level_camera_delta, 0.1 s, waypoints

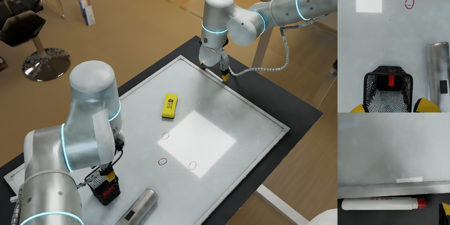R 199 1004 993, 0 100 0, -69 0 72, 120. L -201 871 431, -3 100 -3, 70 0 -72, 50. Camera 1018, 0 79 61, 100 0 0

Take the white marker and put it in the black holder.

R499473500500499500494 L500500500500500500501
